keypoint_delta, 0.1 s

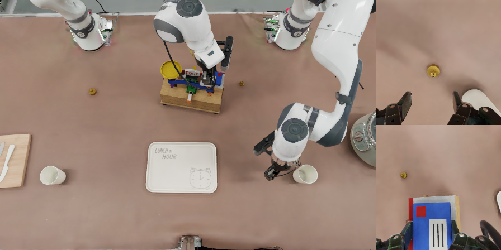R 80 824 491, 25 97 -4, -20 1 -98, 54. L 343 961 133, 16 97 -20, 79 0 61, 60. Camera 1050, -2 94 33, 100 2 0

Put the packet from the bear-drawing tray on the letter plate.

R501498498493501461508500539 L500500500496500497503500503
